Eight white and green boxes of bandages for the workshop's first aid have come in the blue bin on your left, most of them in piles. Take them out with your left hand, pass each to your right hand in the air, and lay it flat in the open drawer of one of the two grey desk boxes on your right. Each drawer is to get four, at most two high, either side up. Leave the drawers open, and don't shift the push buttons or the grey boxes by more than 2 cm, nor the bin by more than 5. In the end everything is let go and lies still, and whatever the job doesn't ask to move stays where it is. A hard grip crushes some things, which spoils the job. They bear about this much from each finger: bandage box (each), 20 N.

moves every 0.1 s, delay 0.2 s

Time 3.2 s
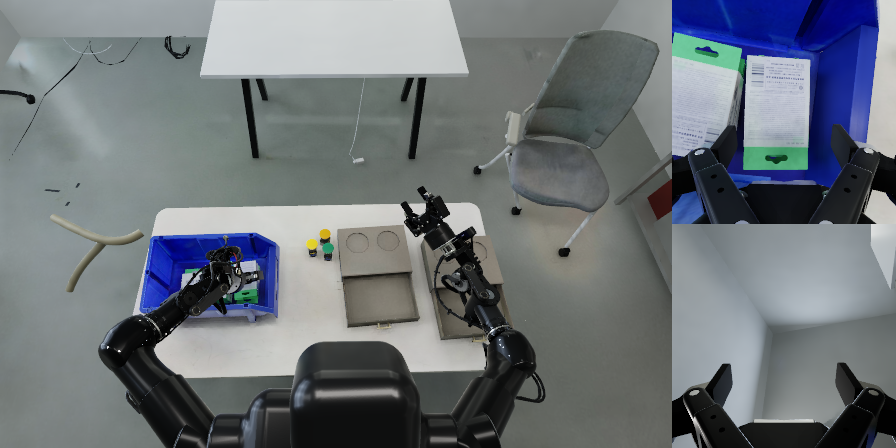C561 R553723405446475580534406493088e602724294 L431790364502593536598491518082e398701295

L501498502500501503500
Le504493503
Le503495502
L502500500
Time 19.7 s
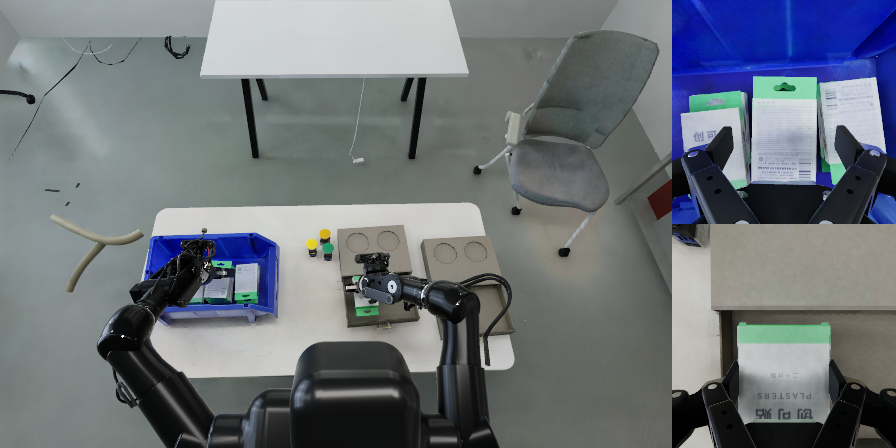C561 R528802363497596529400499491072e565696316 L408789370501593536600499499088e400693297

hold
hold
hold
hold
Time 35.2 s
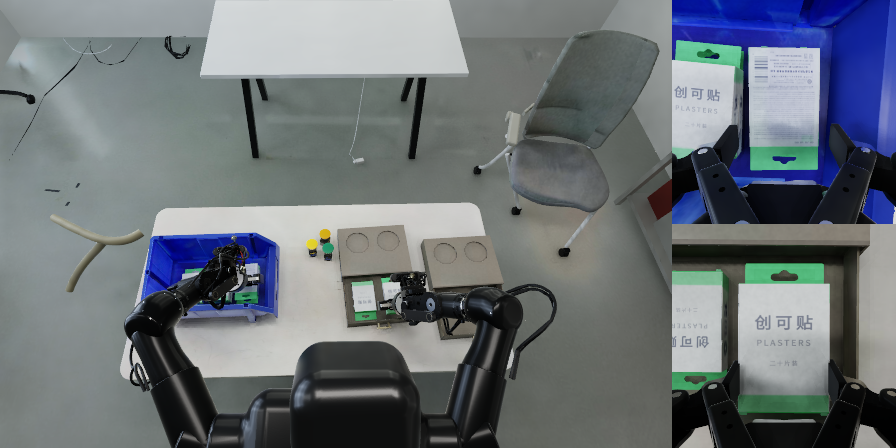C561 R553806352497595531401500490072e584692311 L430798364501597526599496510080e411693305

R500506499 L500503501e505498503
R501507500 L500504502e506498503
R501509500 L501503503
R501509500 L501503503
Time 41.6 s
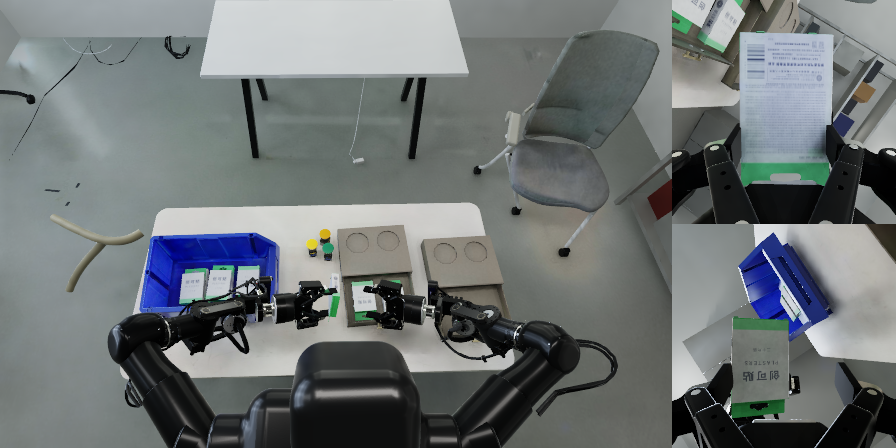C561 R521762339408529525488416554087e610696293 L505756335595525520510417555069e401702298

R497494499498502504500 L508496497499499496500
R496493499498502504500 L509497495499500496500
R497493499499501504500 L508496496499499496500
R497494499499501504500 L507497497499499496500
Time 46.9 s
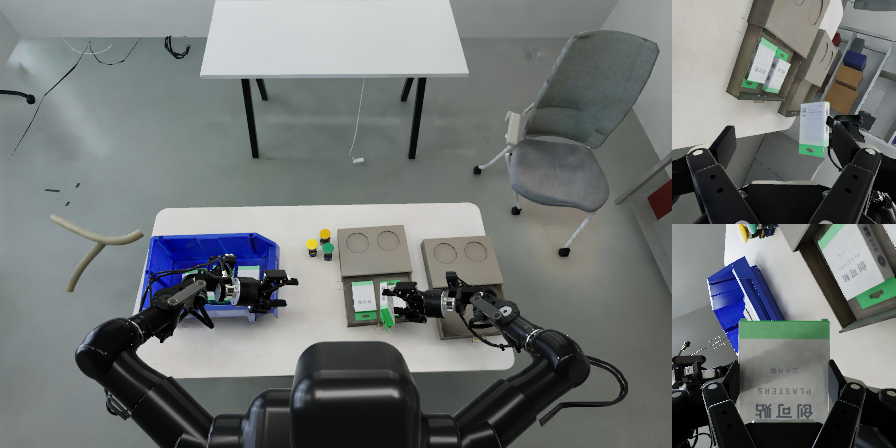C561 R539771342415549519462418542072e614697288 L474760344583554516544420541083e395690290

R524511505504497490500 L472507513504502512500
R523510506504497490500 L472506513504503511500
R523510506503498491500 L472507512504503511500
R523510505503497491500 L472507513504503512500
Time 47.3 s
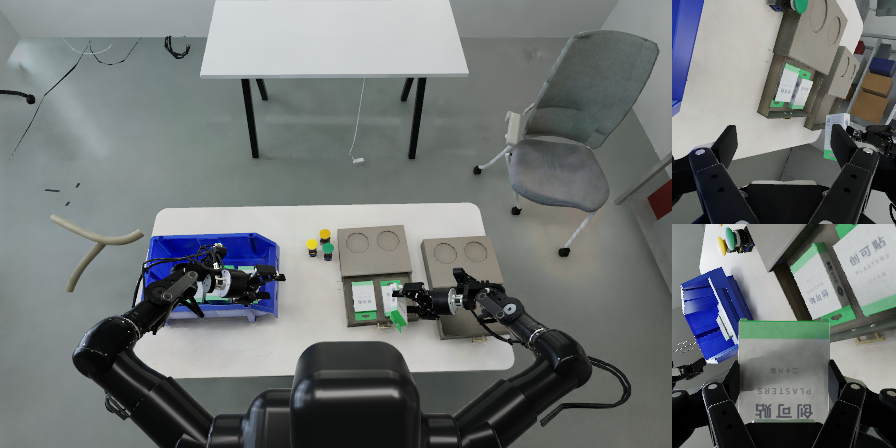C561 R549776344422559518449422536072e614696288 L462763349574565517558426535082e395688290

R524511505503497490500 L473507512504503511500
R522510506504497491500 L473506513504503511500e501502501
R522510505504497491500 L473507512504502511500
R522510505503497490500 L474507512504502511500
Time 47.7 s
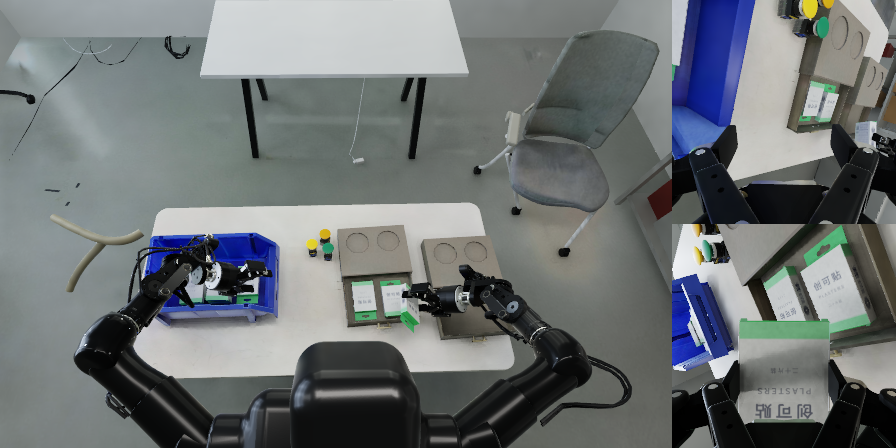C561 R558781345429569517437428530072e614696288 L451766354563575518570435528082e396687290

R522510505503497490500 L473508511504503511500
R522510506504497490500 L473507513504503511500
R522510505504497490500 L474506513504503511500
R522510505504497490500 L474507512504503511500
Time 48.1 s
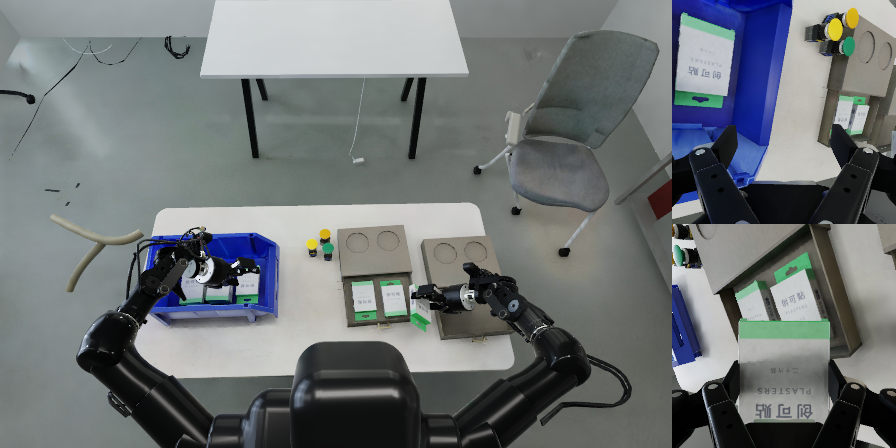C561 R567786347439577517426437523072e614695288 L439768358551584521581445521082e396687291

R522510505504497490500 L475507512504503511500
R522510505503496490500 L475508512504503511500
R522510505503496489500e496496505 L475510511504503511500
R522510505504496489500 L475512511504503511500
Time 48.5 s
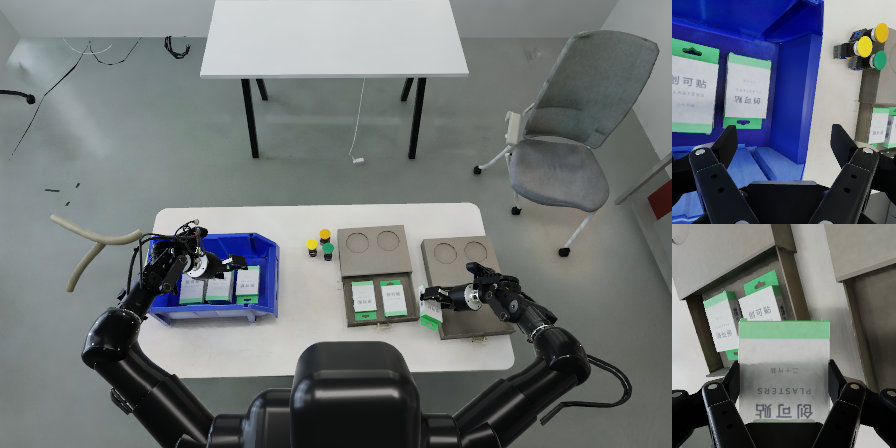C561 R576790348450585519417447516072e613695289 L428771364538590524590458515082e397688293

R522510504504496489500 L475513511504503512500e508498507
R522510504504496489500 L476515510504503512500e509498508
R522510504505496488500 L477516510504503512500
R522509504505496487500 L480519509504503512500
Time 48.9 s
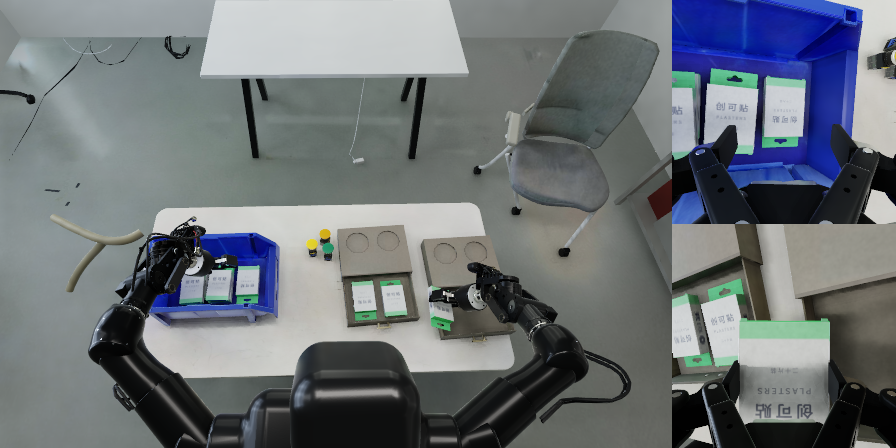C561 R585795350463591521408461508072e612694290 L418775368524593528596473509082e399688295

R521509503504495486500 L482524506503503512500
R520507503504495487500 L488525503502502510500
R515506502504496489500 L492524501502502507500
R511504501503497491500 L495520499501502505500
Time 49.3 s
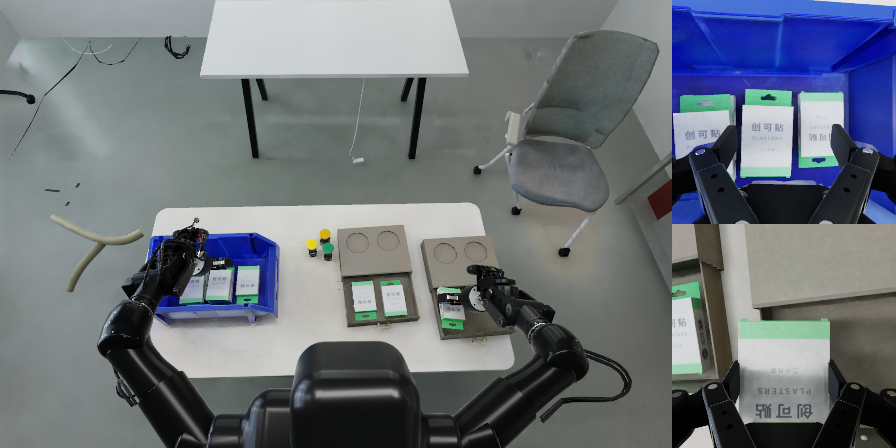C561 R595799352480595525402479500072e612694290 L410782372509594533599489504082e402690298

R506502500502498495500 L498513497500501503500
R505501501502498497500 L499510499500500503500
R506501501502499496500 L500511499
R506502500501499495500 L501512498500501502500
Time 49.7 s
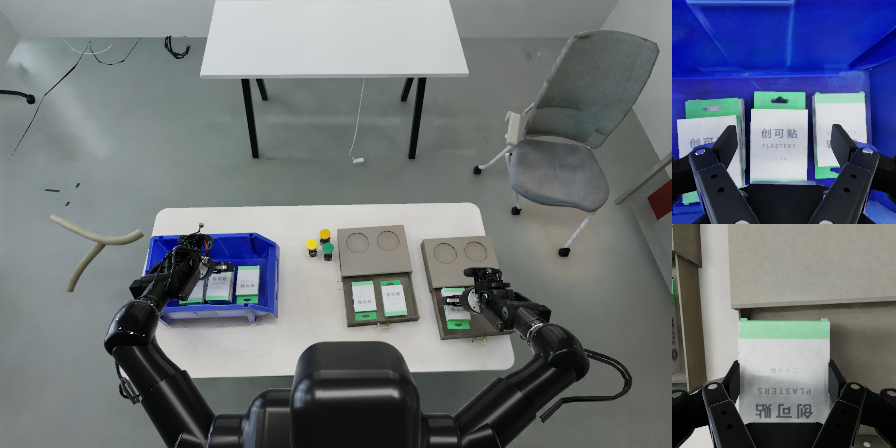C561 R599801352489595529401490495072e612694290 L408788373504594535600495502082e403693299

R505502500501499496500 L499510498
R504501501501498497500 L499510497500501502500
R503501500501498497500 L500510497
R503501501501499496500 L500510497500501502500
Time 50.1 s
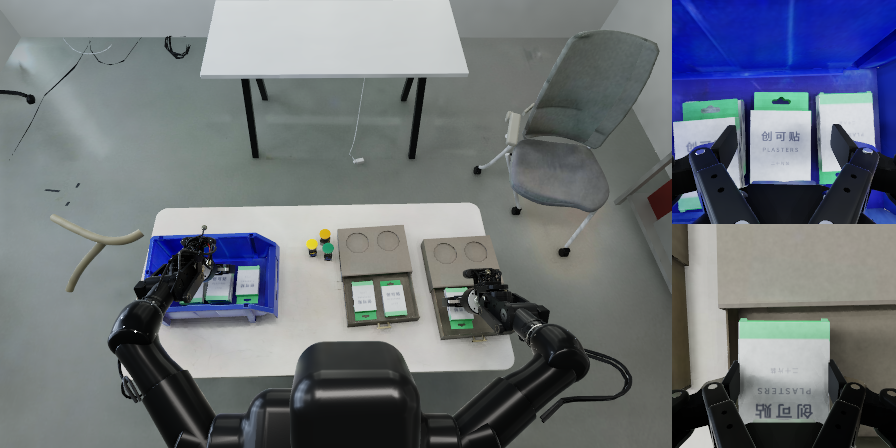C561 R602802353494595530400496493072e612694290 L408792373502593536600497501082e403695300

R502501501 L499507498
L500504498
L500502498
L499502498
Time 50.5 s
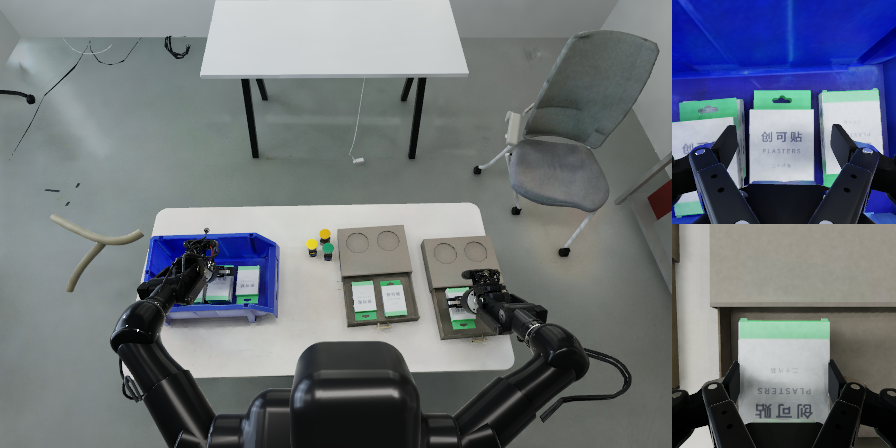C561 R603802353498595531400500492072e612694290 L408794373501593537600499500082e404696300

L499502498
L499502498
hold
hold
hold
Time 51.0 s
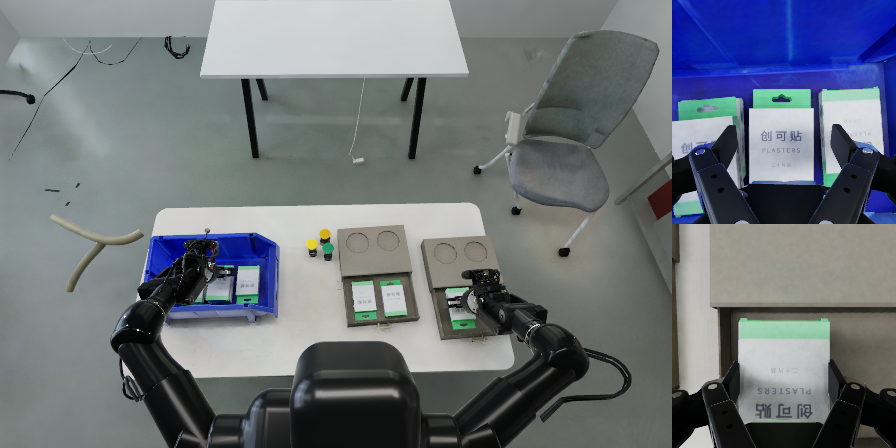C561 R603802353498595531400500492072e612694290 L408795372501593536600499500082e404696300

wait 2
R500503500 L500502501
R500506500 L499503501
R501508499 L500504501
R501508499 L500504502
R501508499 L500505502
R501509499 L500505502
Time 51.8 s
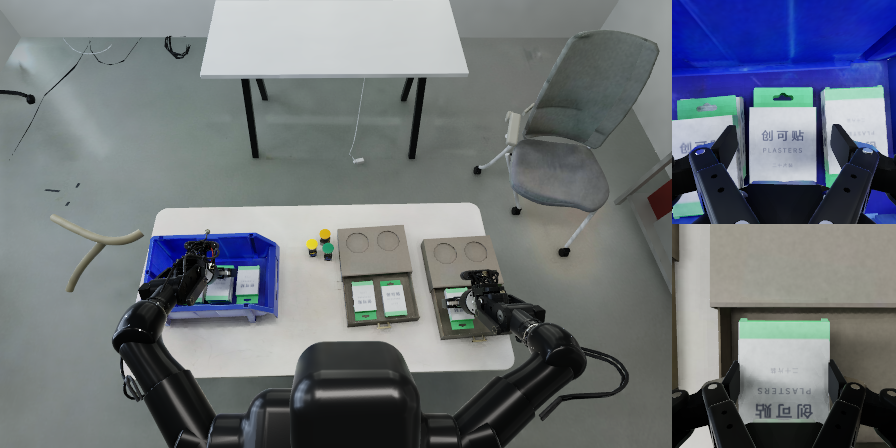C561 R602804353497595531400500492072e612695291 L408796372500593536600500500082e404697301

R502509499 L500504501
R502509499 L500504502
R502508499 L500504502
R501508499 L500505501
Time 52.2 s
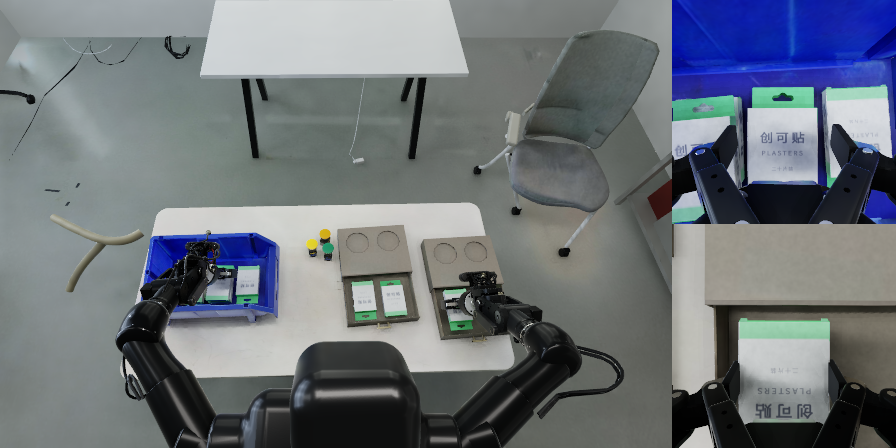C561 R602807353497595531400500492072e611697292 L408798373500593536600500500082e405699301

R501508499 L500504501
R501509499 L500504501
R502509499 L500504501
R502509499 L501505501
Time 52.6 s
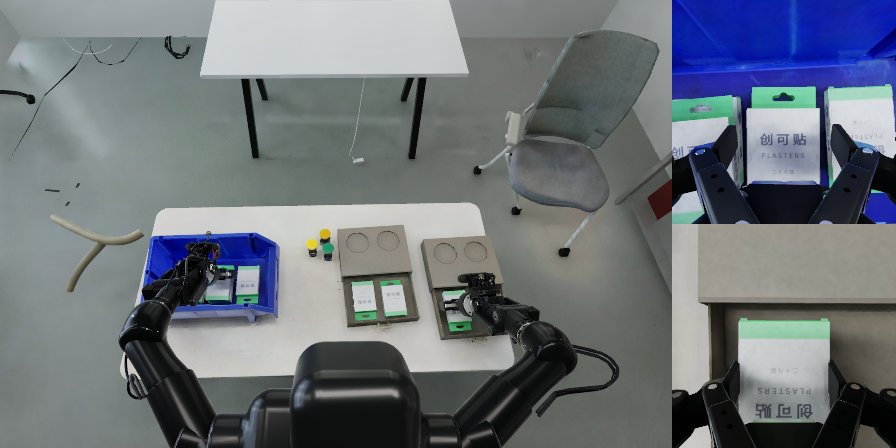C561 R602810353497595531400500491072e610699293 L408800373500593536600500500082e406700302

R502508499 L500505501
R501508499 L501504501
R501508499 L500505501
R501509499 L500507501
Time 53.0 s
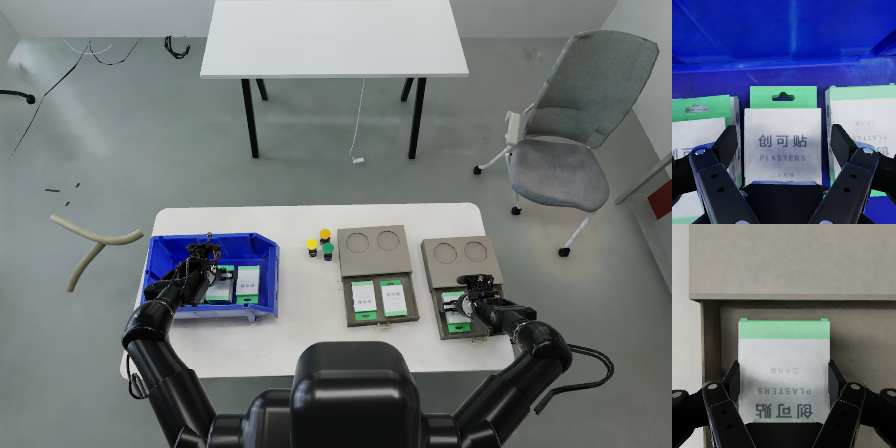C561 R603813353497595531400500492072e609701294 L408802373500593536600500500082e406702302

R501507499 L500506501
R501504499500500500514 L500504501
R501502499500500500509 L501503501
R502501499500500500505 L500503501
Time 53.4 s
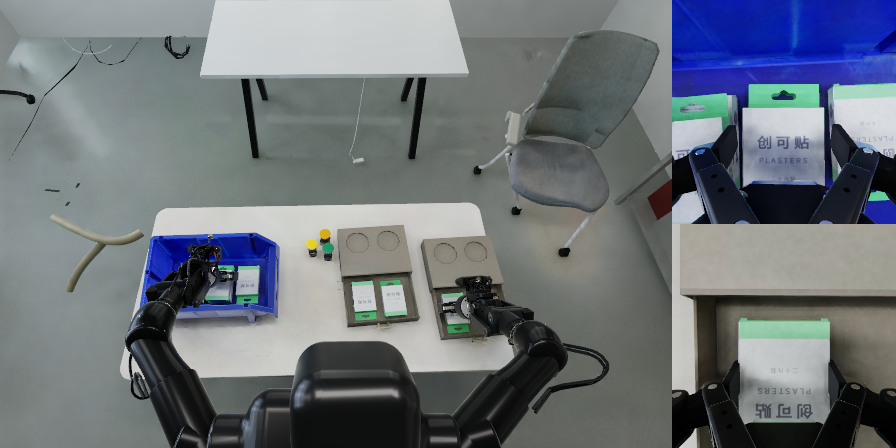C561 R602816353497595531400500491073e608703295 L408804373500593536600500500082e407704302

R502501499 L500503501
R503501499 L500503501
R502500499 L501504501
L501504501500499500495
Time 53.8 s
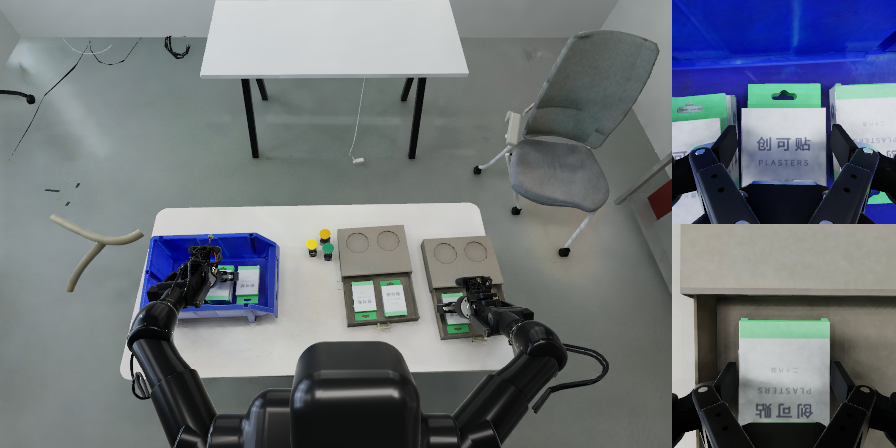C561 R602816353497595531400500491081e608703295 L408805373500593536600500500082e407705303

L500504501500499500495
L500503501500500500495
L501502501500500500495
L501501501500500500495
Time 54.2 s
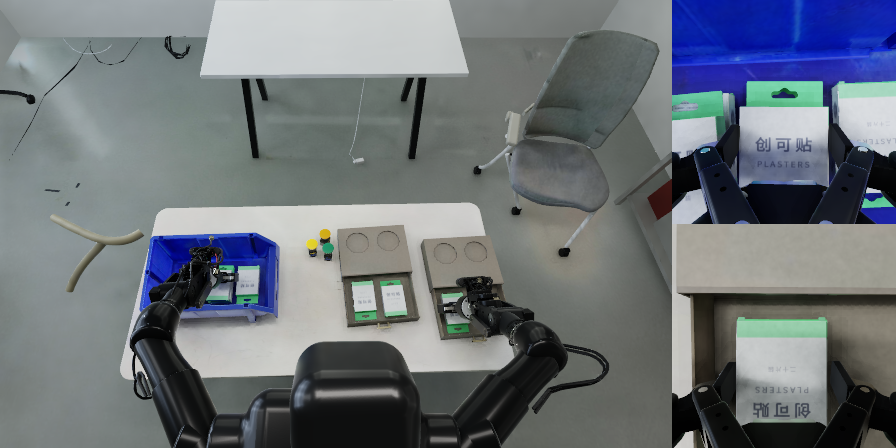C561 R603816353497595531400500491081e609703294 L408807373500593536600500501077e408706303

L500500501500500500495
L500499501500500500495
L501500501500500500495
L501500501500500500495
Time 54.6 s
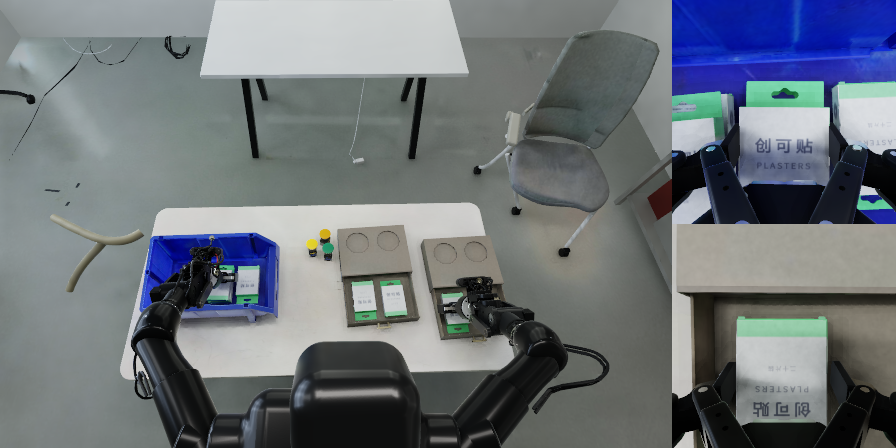C561 R603816353497595531400500491081e609703294 L408807373500593536600500501073e408706303

R498482500500500501500 L504479500500499497506
R497463500499501502500 L506459499499498495500
R493467502499503507500 L508452502499497493500
R487480503498504511500 L512458501499497491500
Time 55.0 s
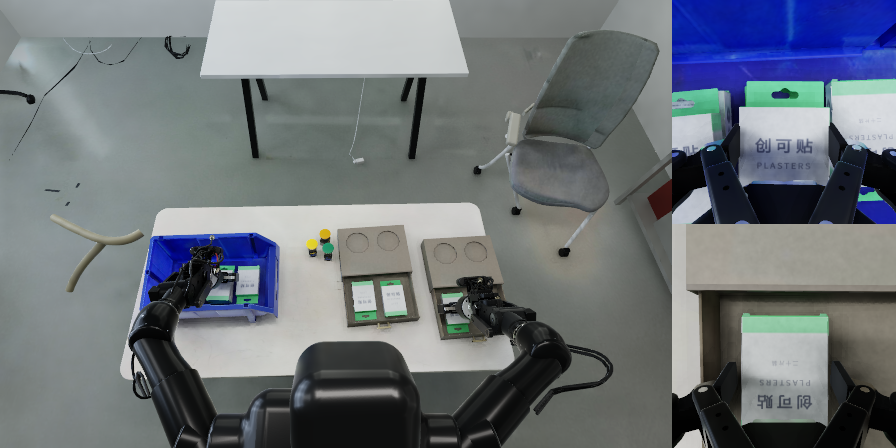C561 R602812352496595530400499491081e610701293 L409803372502594534600498501072e407703302

R487490500497503511500 L513466500499498491500
R488490502497503511500 L512467500498497491500
R486491500497504512500 L514465499498497490500
R487492501497504510500 L514466500498497491500
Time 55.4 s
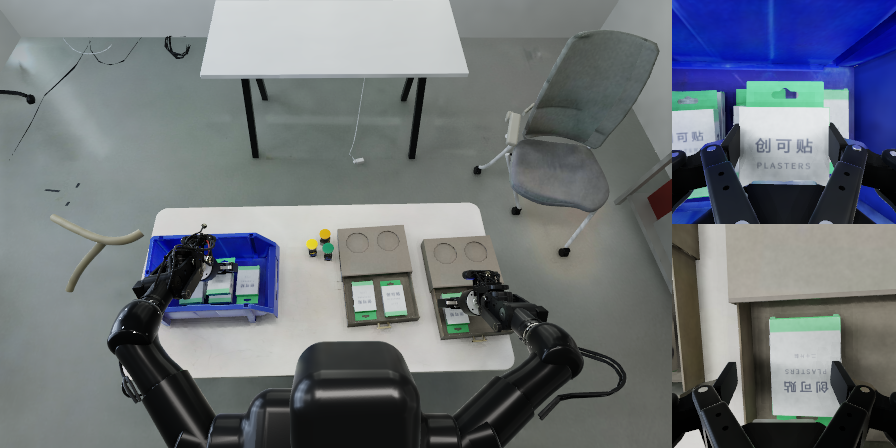C561 R597804351484595526401485496081e611696291 L414788372512594532599486505072e403694299

R486493499496504510500 L517469498498497490500
R483491498497504511500 L522471497498497488500
R484492498497503510500 L520475496498497489500
R482490497497503510500 L520479495498497490500
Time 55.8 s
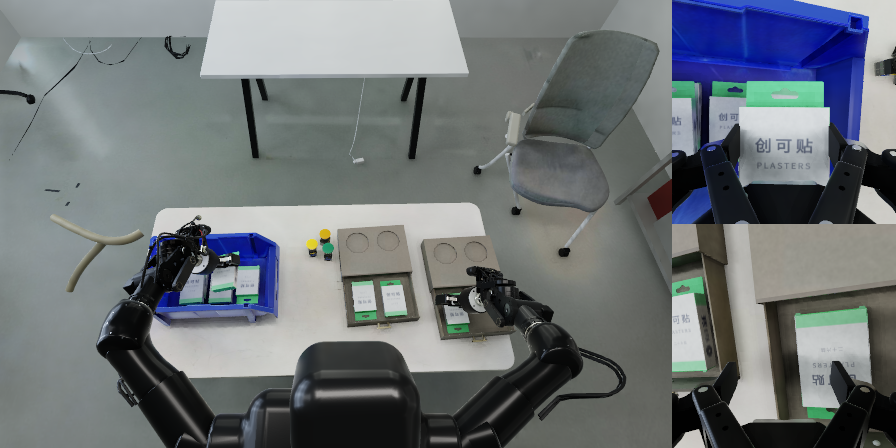C561 R591801350471593522405470502081e612696291 L421776370524593529595472510072e401689297

R479488497497503511500 L523482494497497490500
R476486496496503512500 L526485493497497489500
R476485496496504512500 L526486493497497489500
R476484497496504512500 L526489492497497489500e500493498
